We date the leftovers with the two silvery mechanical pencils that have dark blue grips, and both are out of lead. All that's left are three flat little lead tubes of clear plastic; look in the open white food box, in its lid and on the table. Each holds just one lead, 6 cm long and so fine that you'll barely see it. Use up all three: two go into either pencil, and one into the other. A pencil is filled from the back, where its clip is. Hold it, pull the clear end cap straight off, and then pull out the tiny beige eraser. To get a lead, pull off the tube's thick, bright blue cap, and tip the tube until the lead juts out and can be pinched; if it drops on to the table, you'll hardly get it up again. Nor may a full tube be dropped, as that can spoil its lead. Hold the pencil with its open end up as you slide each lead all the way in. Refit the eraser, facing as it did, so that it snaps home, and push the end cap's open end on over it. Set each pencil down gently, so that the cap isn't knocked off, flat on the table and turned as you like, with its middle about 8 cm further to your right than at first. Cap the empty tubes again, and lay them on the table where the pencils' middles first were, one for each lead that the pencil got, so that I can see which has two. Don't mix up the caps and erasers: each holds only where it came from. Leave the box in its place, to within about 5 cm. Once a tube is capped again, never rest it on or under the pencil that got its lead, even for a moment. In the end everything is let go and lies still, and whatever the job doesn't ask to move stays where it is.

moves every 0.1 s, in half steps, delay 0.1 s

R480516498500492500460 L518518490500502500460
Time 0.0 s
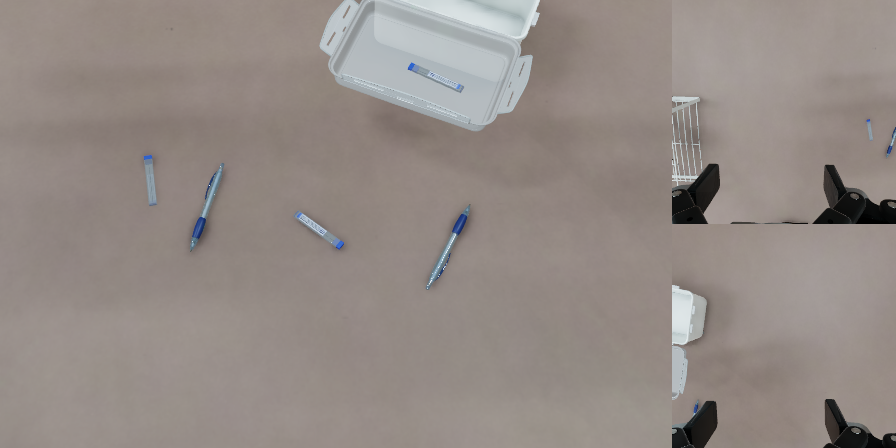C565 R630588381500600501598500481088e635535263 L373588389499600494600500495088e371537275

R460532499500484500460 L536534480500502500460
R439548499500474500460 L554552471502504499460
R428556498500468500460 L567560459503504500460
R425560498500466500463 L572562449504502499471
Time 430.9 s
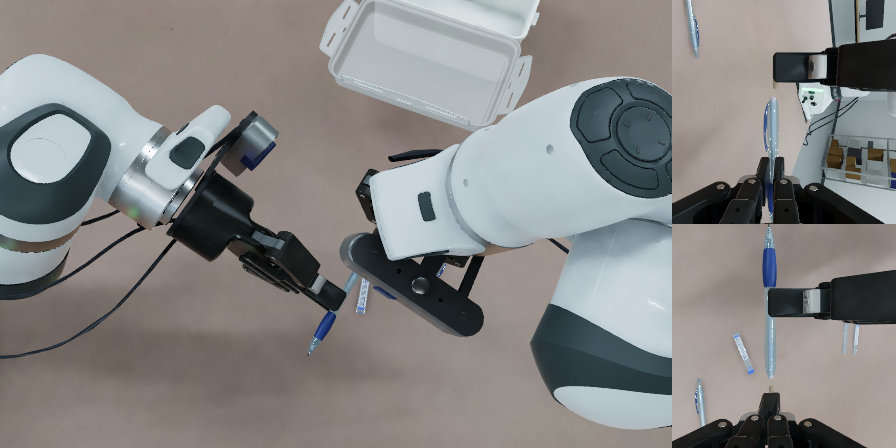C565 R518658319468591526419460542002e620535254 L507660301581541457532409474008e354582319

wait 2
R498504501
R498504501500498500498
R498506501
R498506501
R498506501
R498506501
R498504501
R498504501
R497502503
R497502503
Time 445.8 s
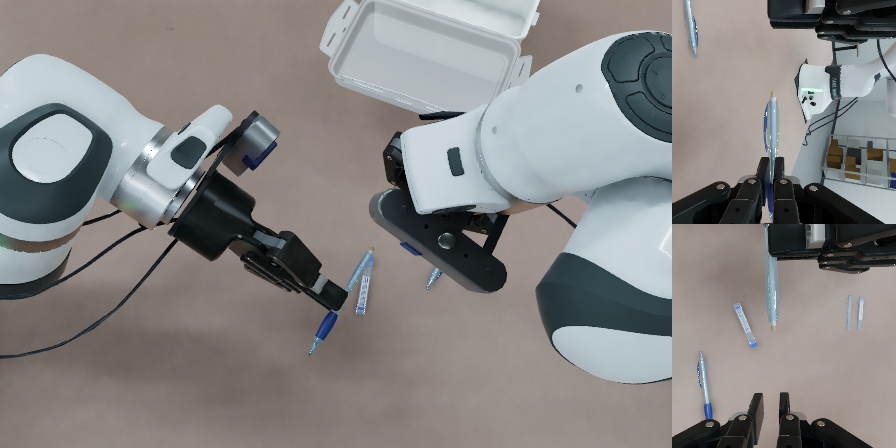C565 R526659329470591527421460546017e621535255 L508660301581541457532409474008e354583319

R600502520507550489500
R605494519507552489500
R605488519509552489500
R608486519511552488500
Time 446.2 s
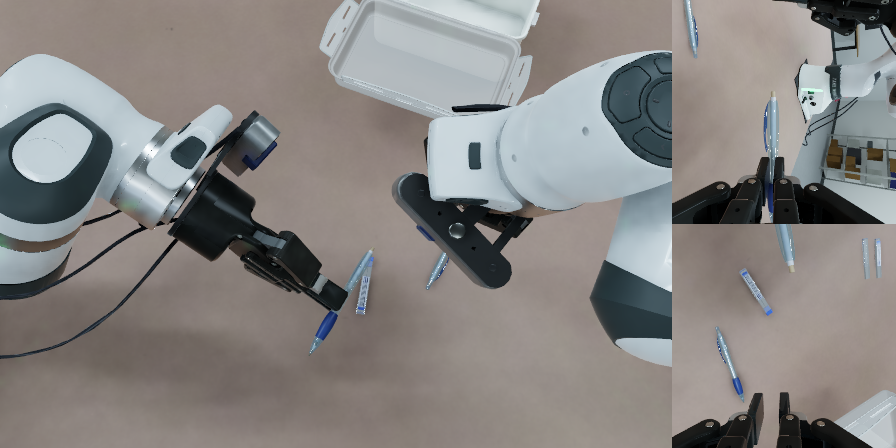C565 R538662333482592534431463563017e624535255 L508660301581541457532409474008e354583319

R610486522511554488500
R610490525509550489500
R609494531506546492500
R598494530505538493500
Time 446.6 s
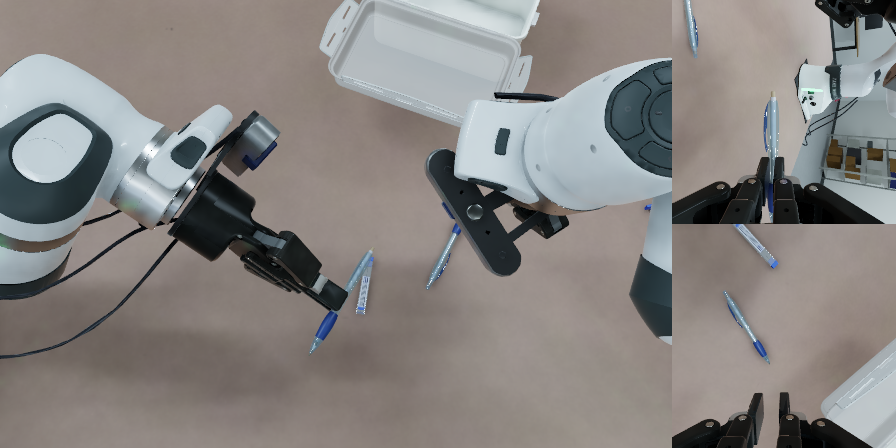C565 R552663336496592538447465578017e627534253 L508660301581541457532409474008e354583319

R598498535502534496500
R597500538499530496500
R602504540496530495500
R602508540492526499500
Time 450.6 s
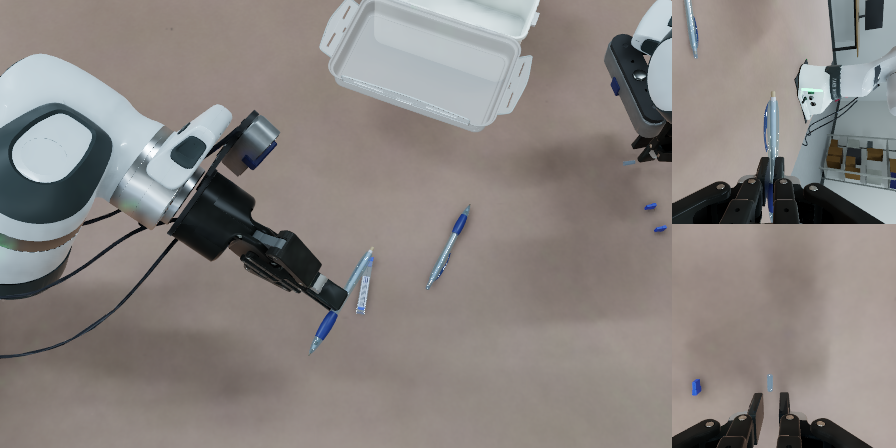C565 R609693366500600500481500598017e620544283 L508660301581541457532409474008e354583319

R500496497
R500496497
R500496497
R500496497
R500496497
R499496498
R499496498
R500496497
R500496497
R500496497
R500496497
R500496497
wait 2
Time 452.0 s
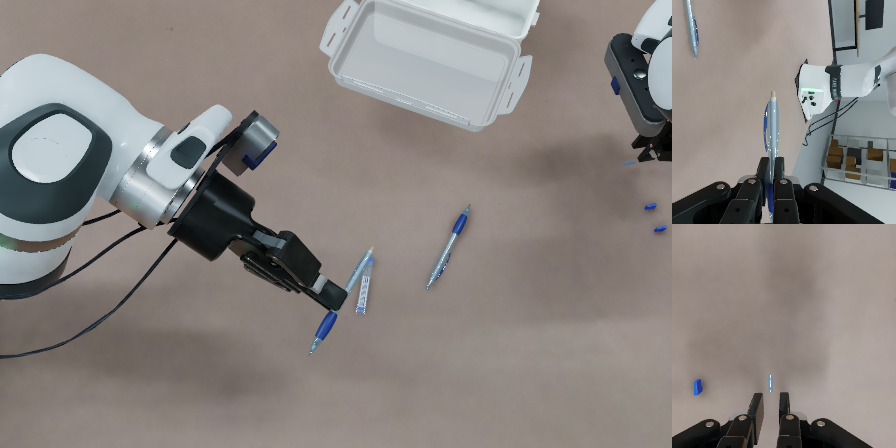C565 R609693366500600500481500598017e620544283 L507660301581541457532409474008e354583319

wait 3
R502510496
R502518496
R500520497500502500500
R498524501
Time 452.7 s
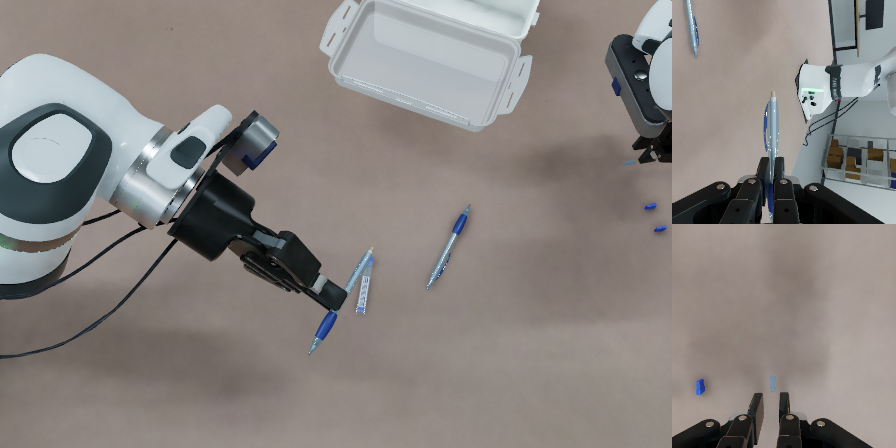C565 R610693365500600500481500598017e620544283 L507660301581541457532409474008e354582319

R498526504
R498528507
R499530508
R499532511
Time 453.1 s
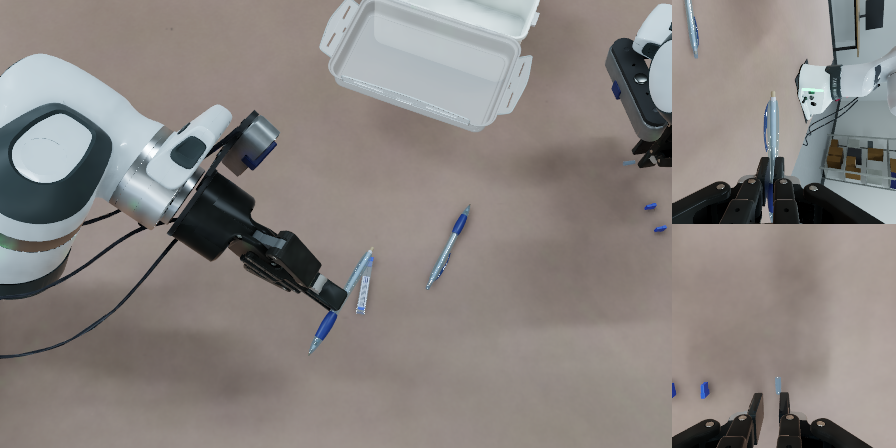C565 R609694364499600499482501598017e620544283 L507660301581541457532409474008e354582319

R499532511
R500530513
R500528513
R500526513
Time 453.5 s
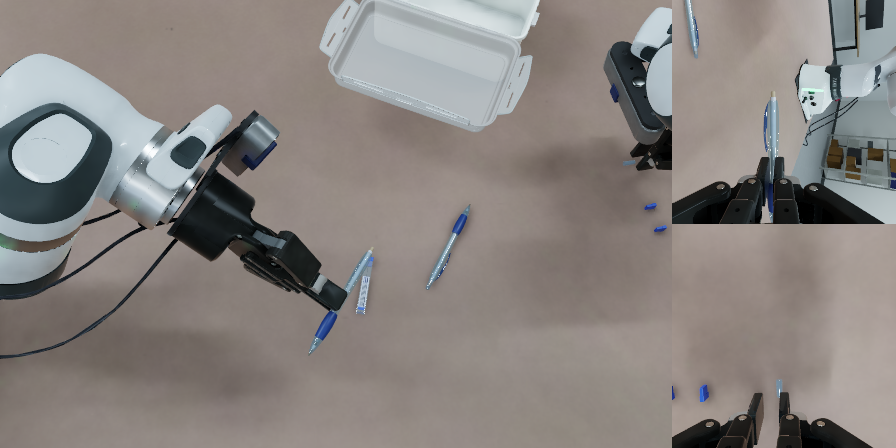C565 R609695363499600499482501598017e620545284 L507660301581541457532409474008e354582319

R500526513
R499526514
R500526513
R499520511
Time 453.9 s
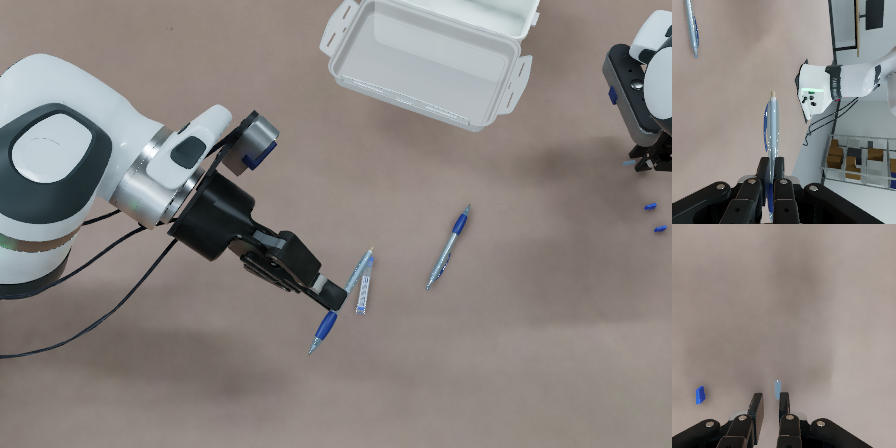C565 R609696364499600499482501598017e620545285 L507660301581541457532409474008e354582319

R499516511
R500514513
R500512513
R499512511
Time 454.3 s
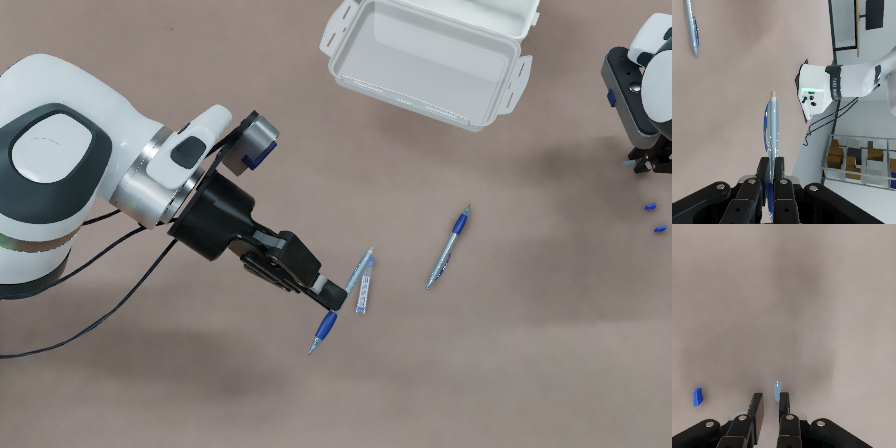C565 R609697364500600500482500598017e619546285 L507660301581541457532409474008e354582319

R498510510
R498506510
R498502507
R500500506
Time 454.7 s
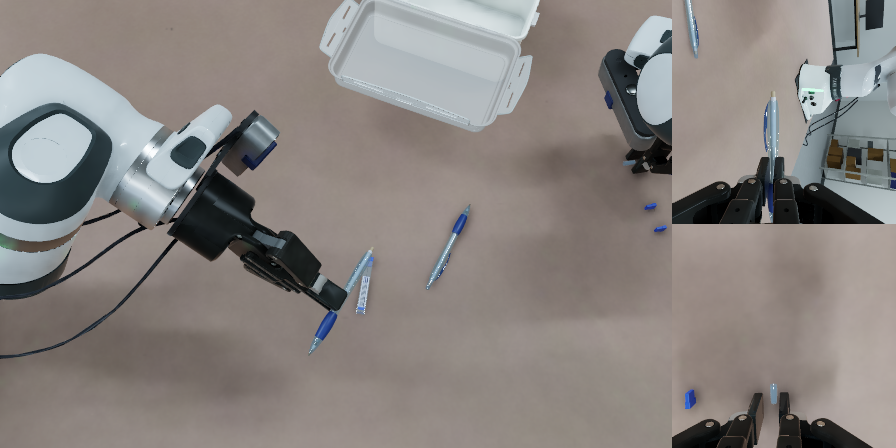C565 R609699365500600500482500598017e619547287 L507660301581541457532409474008e354582319

hold
hold
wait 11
R500500497499500498492
R500500497499500498492
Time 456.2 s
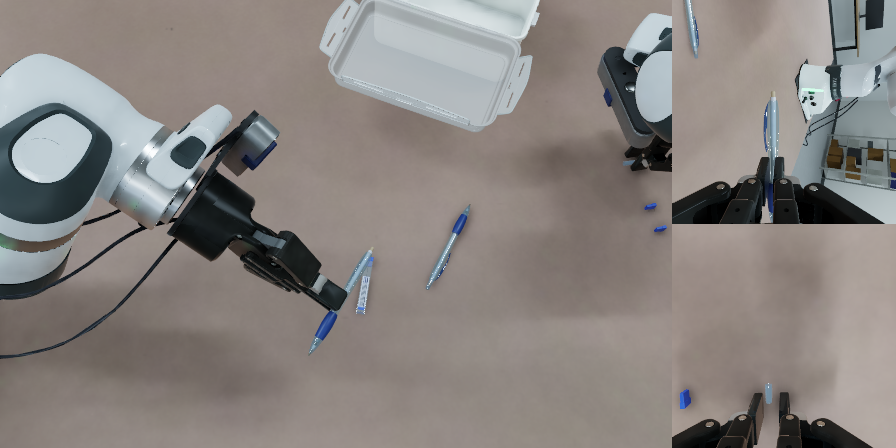C565 R609699365500600500482500598017e618547287 L507660301581541457532409474008e354582319

R500500497499500498492
hold
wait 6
R500500500500500500494
R500500500500500500494
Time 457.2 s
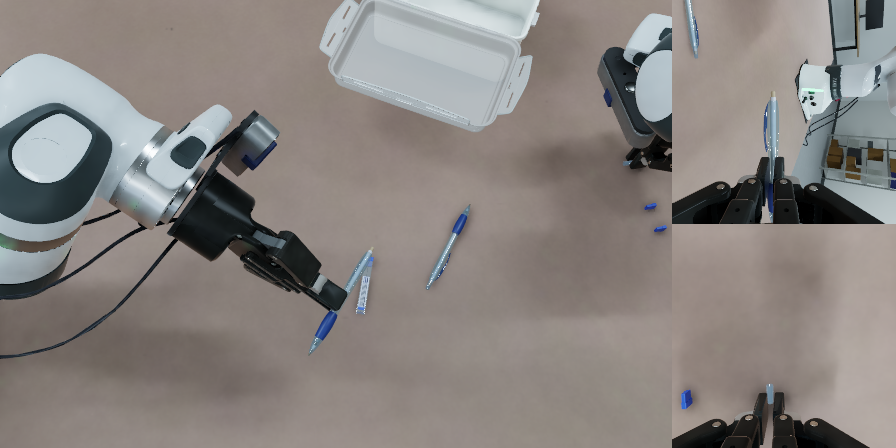C565 R609699365500600500482500598009e618547287 L507660301581541457532409474008e354582319

R500500500500500500494
R500498500
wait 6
R499474498
R499448498
R476418484507498496496
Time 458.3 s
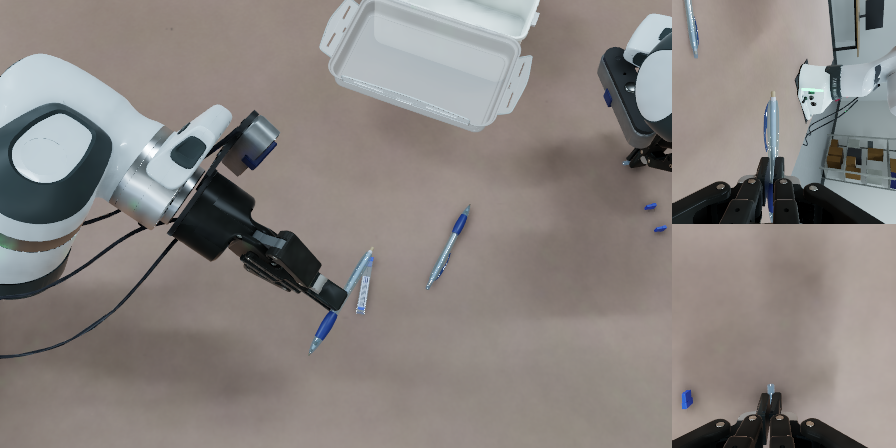C565 R609698365500600499482500598005e619546286 L507660301581541457532409474008e354582319

R453392472516496494496
R436392455522496492496
R425406435523494493496
R427422426523494493496
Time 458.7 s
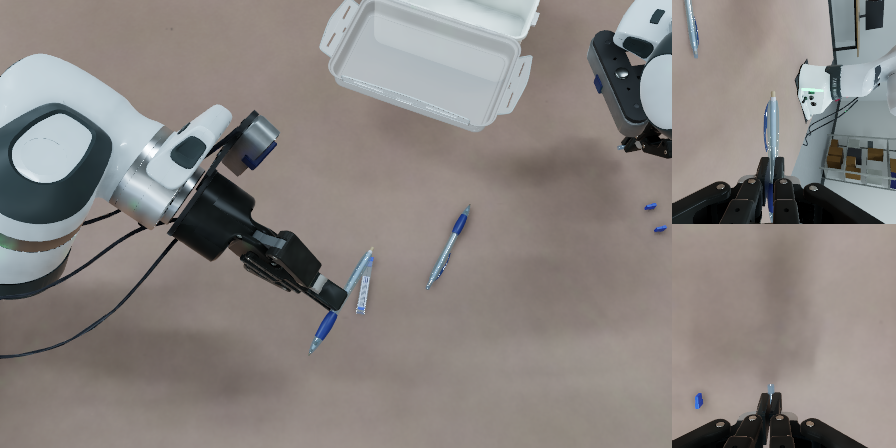C565 R602688365503600505479495598005e620542279 L507660301581541457532409474008e354582319

R452446443519496497496
R458452449521496498496
R454452455523496496496
R443446451526496497496
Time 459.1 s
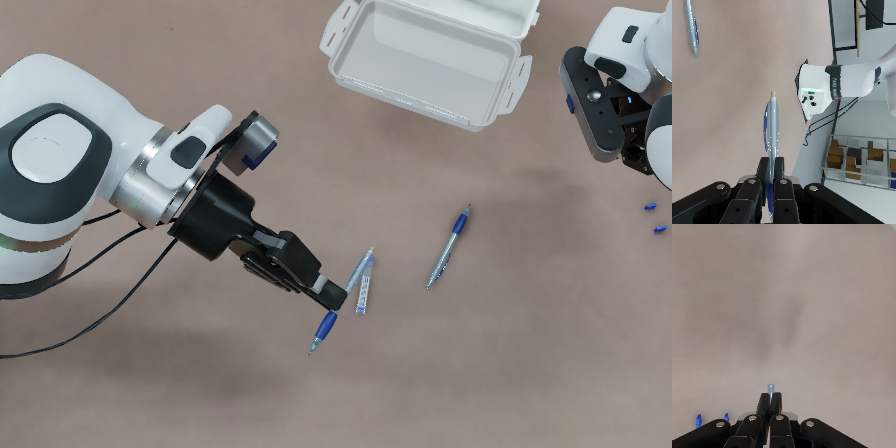C565 R593681357506599514476488596005e623538269 L507660301581541457532409474008e354582319

R451454457520496499496
R444450453520494502496
R440448451521492500496
R432442447524492498496
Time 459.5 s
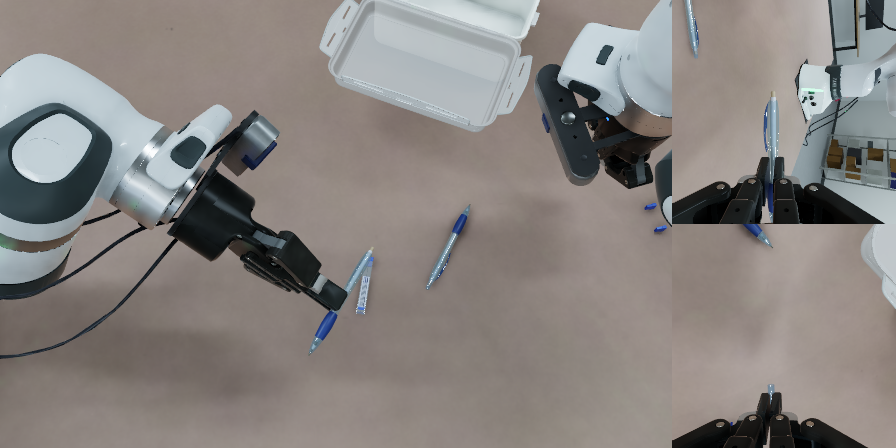C565 R585676353509597523473480594005e625536263 L507660301581541457532409474008e354582319

R447452453518494500496
R444452453516492500496
R444450455518488500496
R433448454520484499496
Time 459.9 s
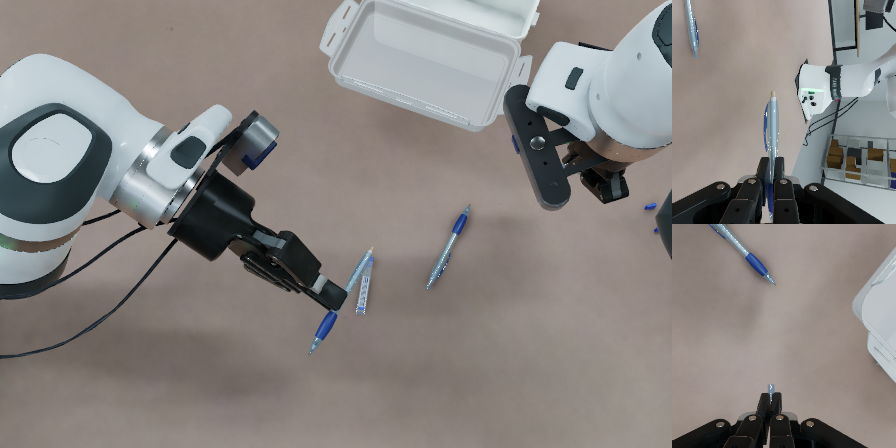C565 R575671348509595531468473591005e627535258 L507660301581541457532409474008e354582319

R448456460516488500496
R444458461513482503496
R438456466514478504496
R430456467514472504496
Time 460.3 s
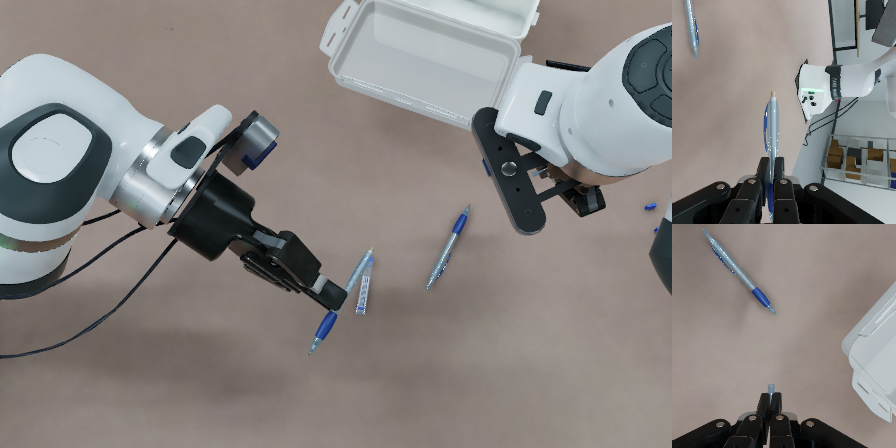C565 R566666343506593536461469587005e627534255 L507660301581541457532409474008e354582319

R417458470511464507496
R406460475506456510496
R403464485503450513496
R404470489499448514496
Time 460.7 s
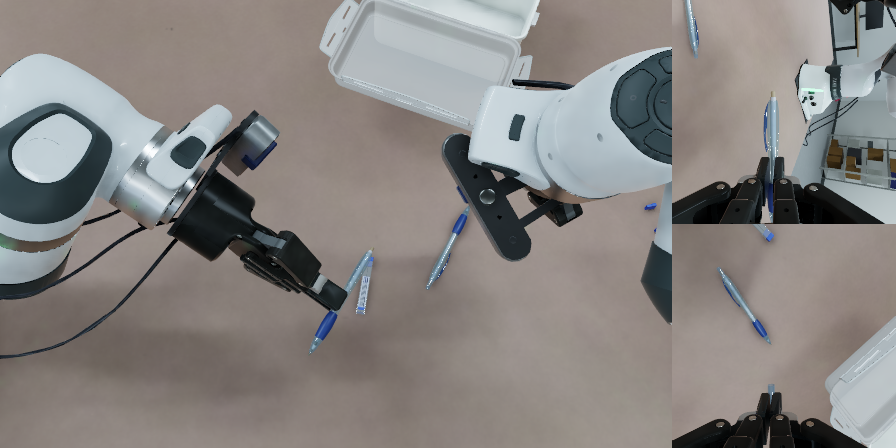C565 R554663339498592540447465577005e628534253 L507660301581541457532409474008e354582319

R407474492496448514496
R407480492496448514496
R404486495496448514496
R401490494496448514496
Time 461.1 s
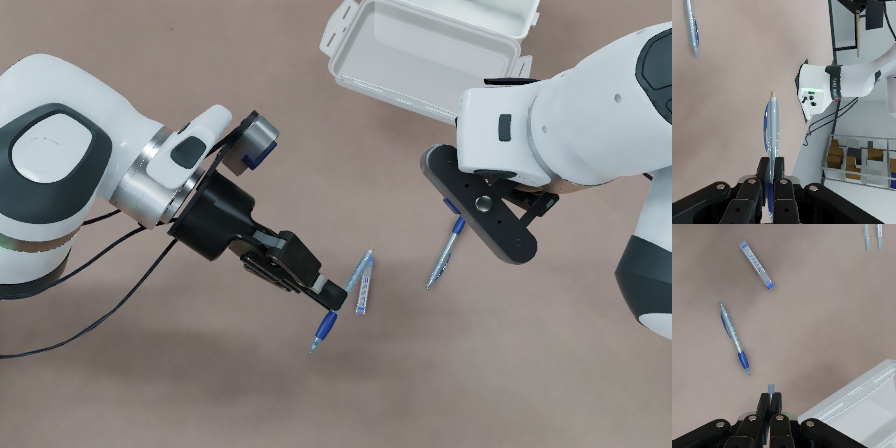C565 R542659337482592534431463562005e627534254 L507660301581541457532409474008e354582319

R402496480498456510496
R406498469499464508496
R417500463501474507496
R432500460502484506496
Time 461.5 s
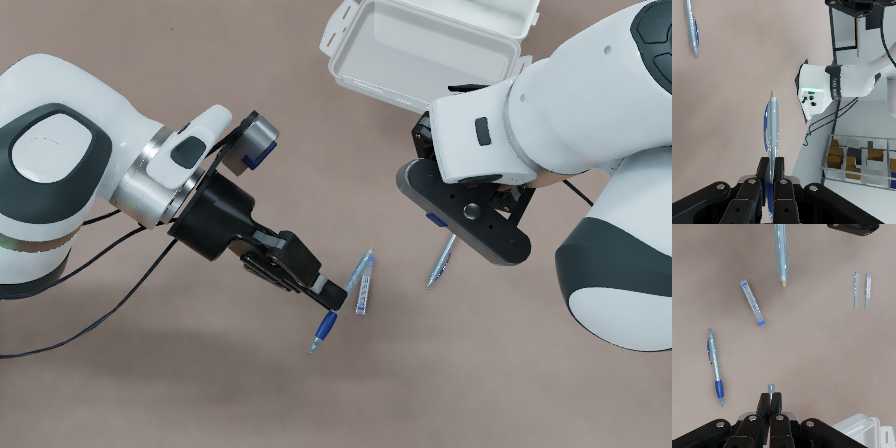C565 R530658333471592526420462547005e623535255 L507660301581541457532409474008e354582319

R449500462502492506496
R459500464
R466498469
R470500473
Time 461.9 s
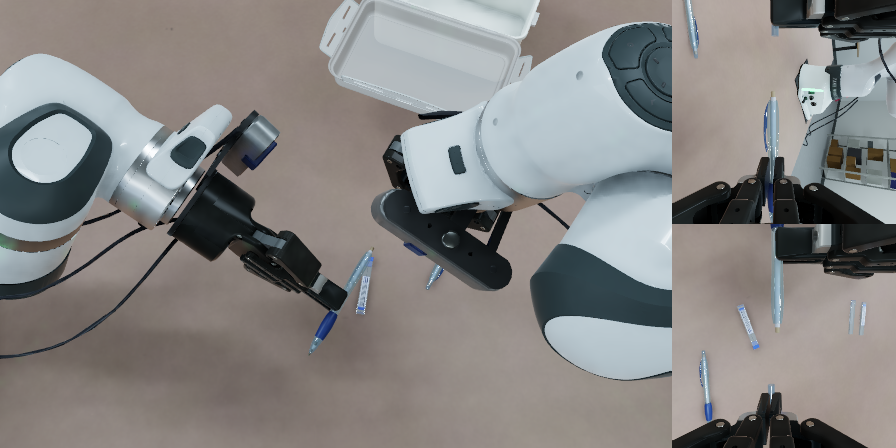C565 R524659327469592524418461542005e621535255 L507660301581541457532409474008e354582319

R475500477
R478500480
R479500481
R479500481
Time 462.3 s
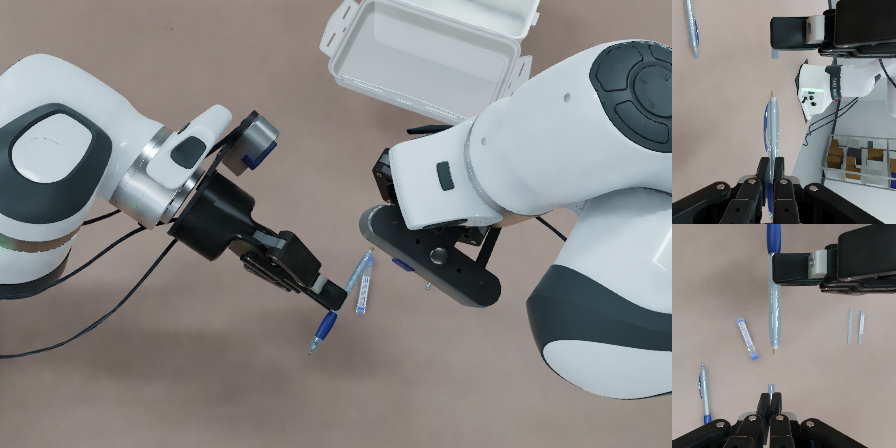C565 R522659324469592524418461542005e621535254 L507660301581541457532409474008e354582319

R480500483
R483500486
R485500492
R488500495
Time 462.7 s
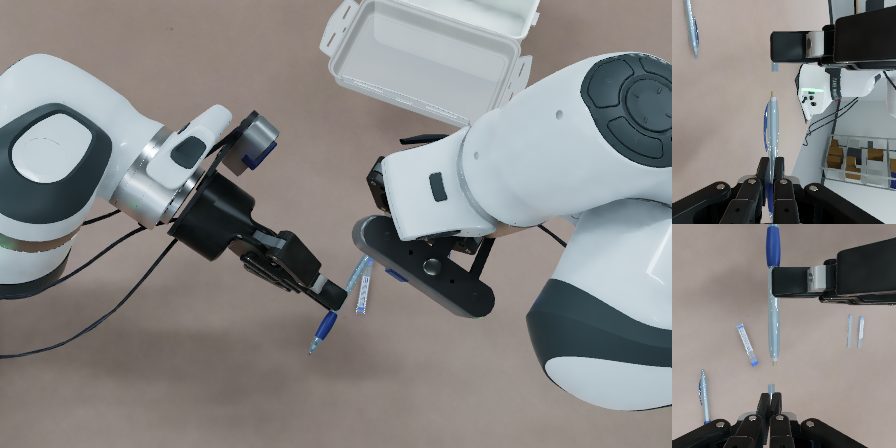C565 R521659322469592524418461543005e621535254 L507660301581541457532409474008e354582319

R489498496
R489498496
R489498496
R492500496
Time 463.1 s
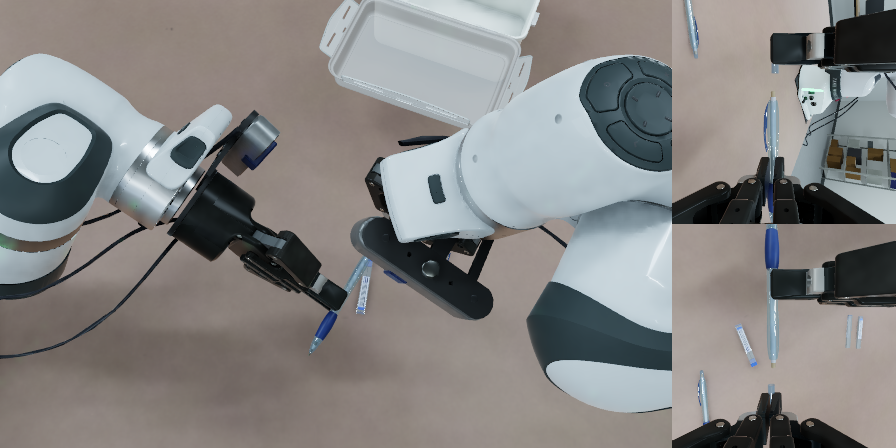C565 R520659321468592525418460542005e621535254 L507660301581541457532409474008e354582319

R496502498
hold
hold
R504500502
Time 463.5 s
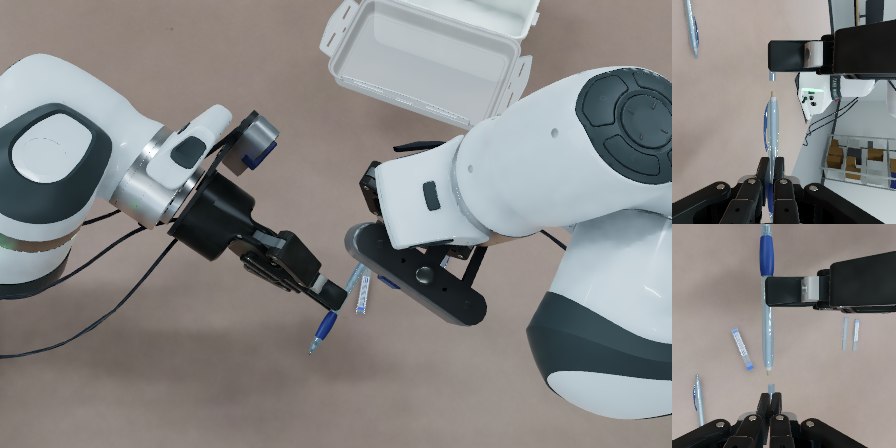C565 R519659321467591525419459542005e620535254 L507660301581541457532409474008e354582319

hold
hold
hold
hold
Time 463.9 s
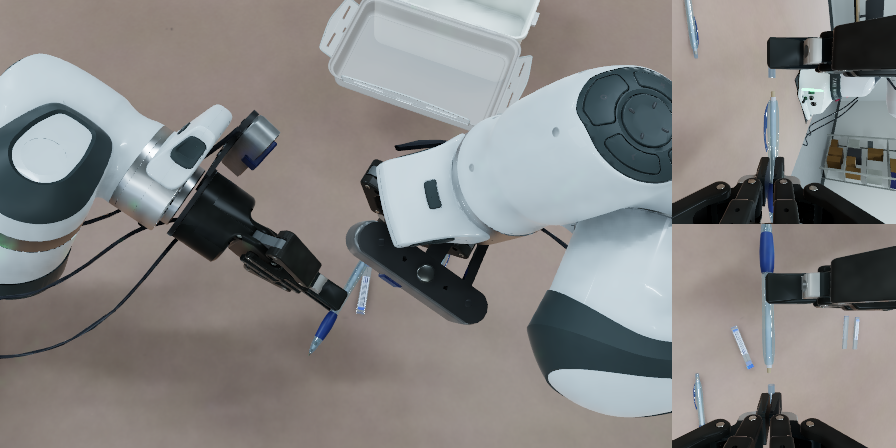C565 R519659321468591526419459542005e620535254 L507660301581541457532409474008e354582319

R500498497
R499498496
R499498496 L498500501
R498498494500498500496
R498498494
R498498494
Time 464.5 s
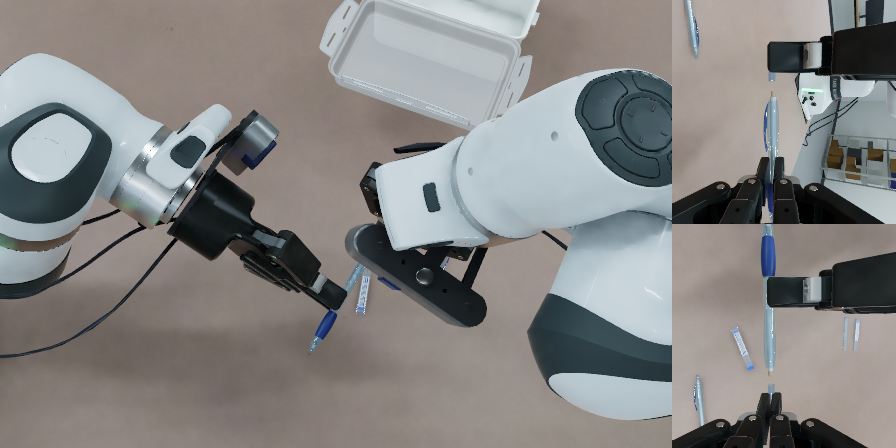C565 R519659321468591525419459542005e620535254 L507660301581541457532409474008e354582319

R498498494
R499498496
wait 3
L500500500
R499498496
R498498494 L501500502
R498498494
R496498493500498500496
R496498493
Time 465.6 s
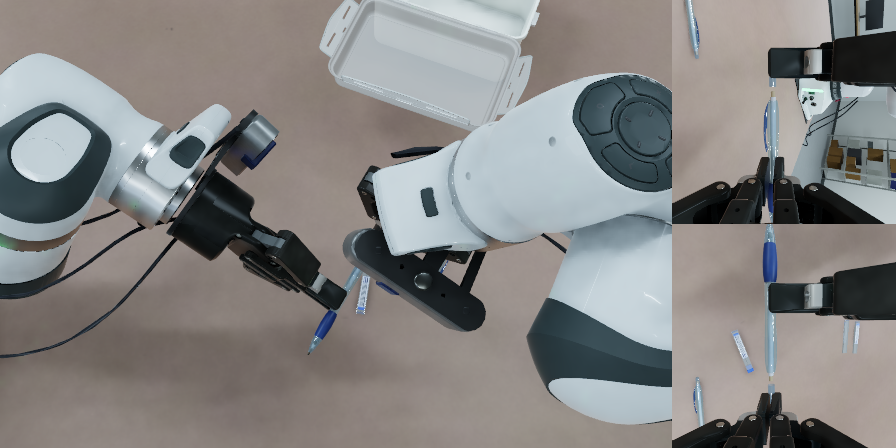C565 R518659320467591525419459541005e620535254 L507660301581541457532409474008e354582319

R496498493
R498498494
R498498494
R498498494
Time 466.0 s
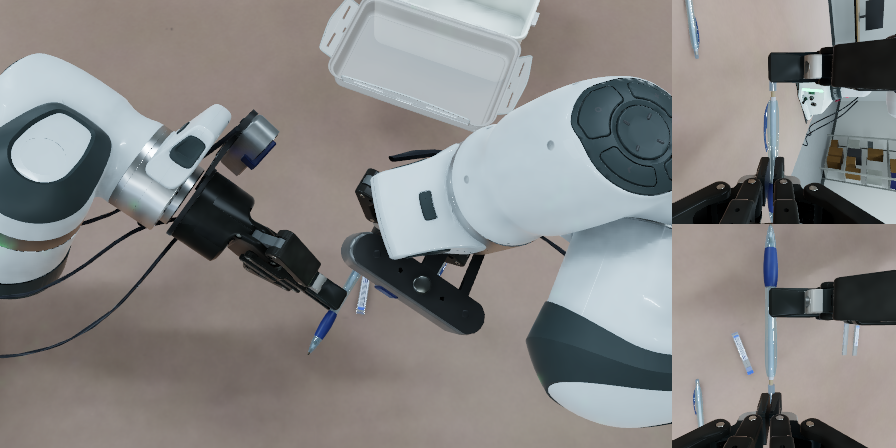C565 R518659319467591525418459541005e620535254 L507660301581541457532409474008e354582319

R498498494
R498498494
R499498496
hold
hold
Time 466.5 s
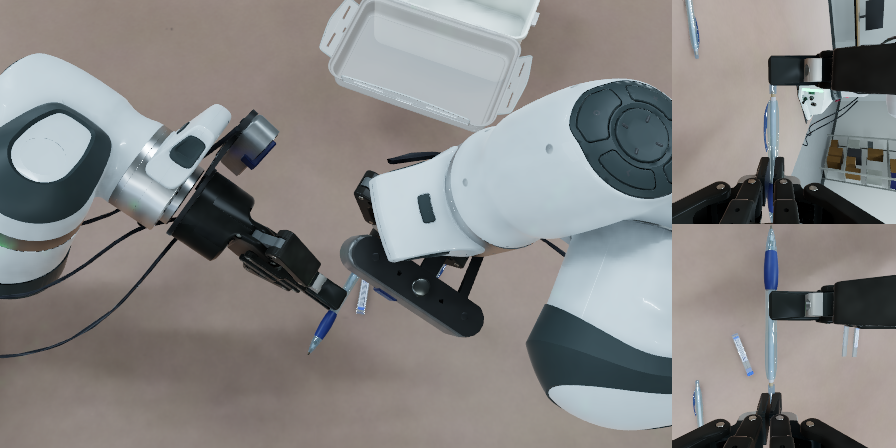C565 R517659319467591525418459541005e620535254 L507660301581541457532409474008e354582319

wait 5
R500498500500498500496
R499498498
R500498497
R499498496
R498498494
R496498493
R496498493500496500496
R495498491
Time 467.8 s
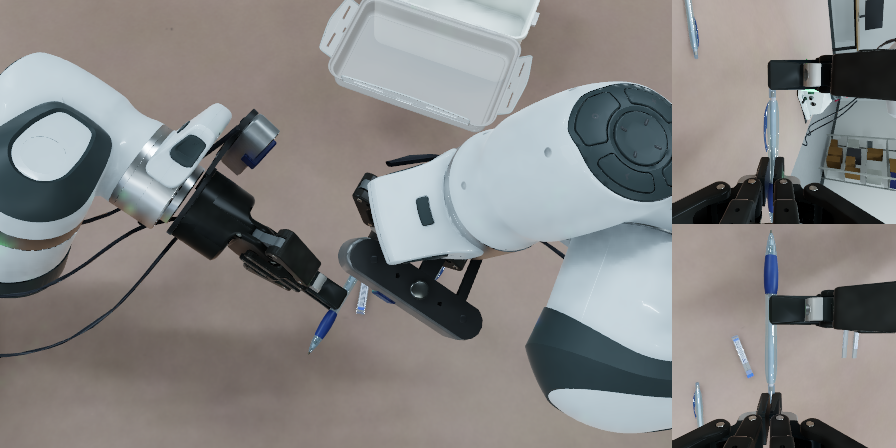C565 R517659318467591525418459541005e620535254 L507660301581541457532409474008e354582319

R495498491
R495498491
R495498491
R498498494
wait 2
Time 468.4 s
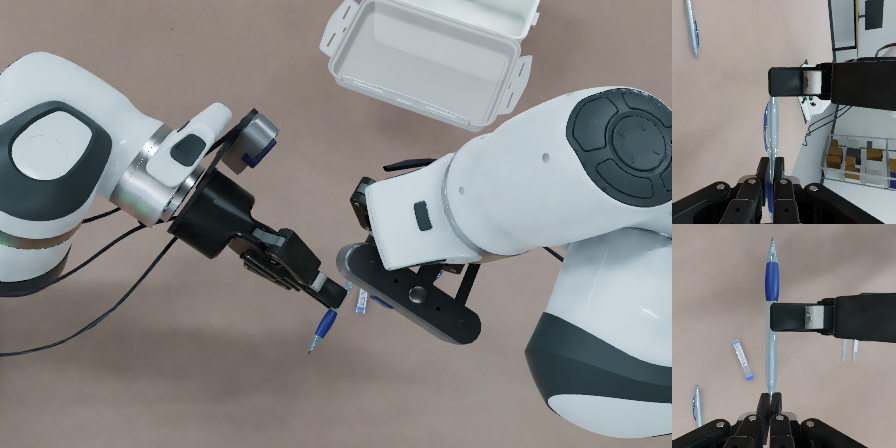C565 R516659317467591525418459540005e620535254 L507660301581540457532409475008e354583319

hold
hold
hold
hold
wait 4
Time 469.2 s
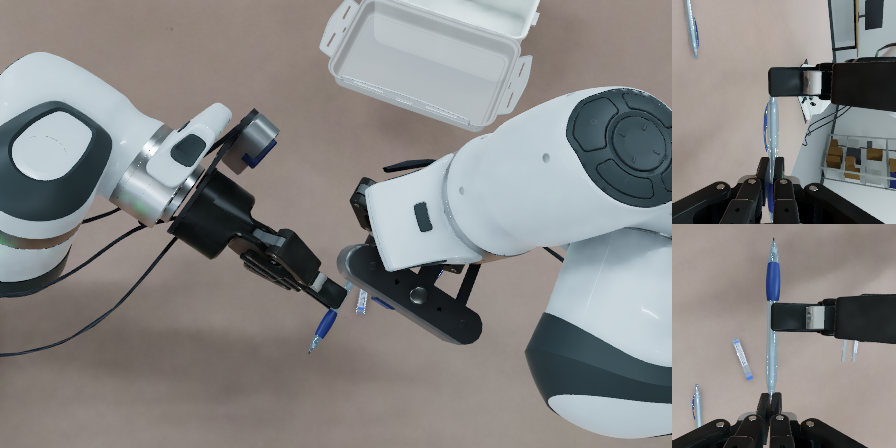C565 R516659317467591525417459539005e620535254 L507660301581540457532409475008e354582319

R497498497
R497498497
R497498497
R496498495
R496498495
R497498497
R497498497
R497498497
R497500497
R497500497
R496500498
R496500498
R499500498500498500520
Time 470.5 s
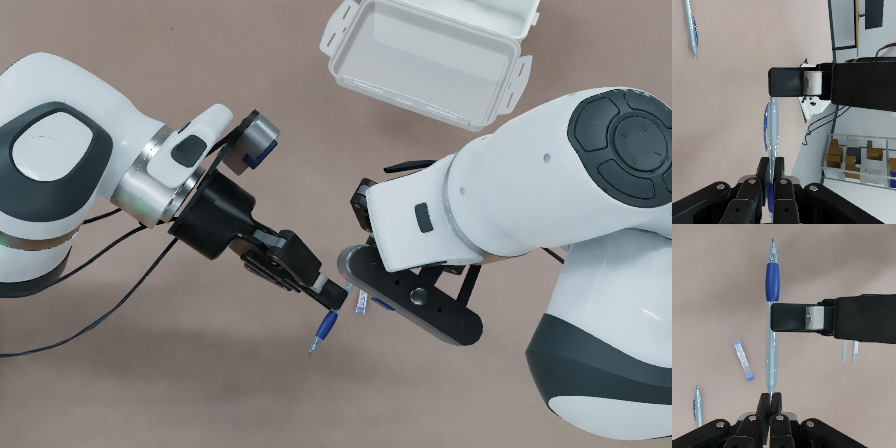C565 R517659317467591524418459539005e620535254 L508660301581540457532409474008e354582319

R500500500500498500520
R511498522500498500520
R527498551502500499509
R553502578502508496500 L498500494
